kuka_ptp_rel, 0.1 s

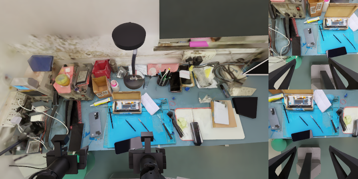R joints -72 -42 111 108 -130 -4 -59, 491 -92 250, 34 1 -94, 0 -100 -1, 89. L joints 53 58 -91 -112 110 14 -57, 505 200 266, 47 0 -88, 0 -100 0, 89. Torso joints -72. Base. Head 0 63. Camera 544 -59 774, 41 1 -91, -2 -100 -3

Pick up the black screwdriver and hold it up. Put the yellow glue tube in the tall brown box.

SET_base({forward 4.9, left -0.1, turn_left 0.00})
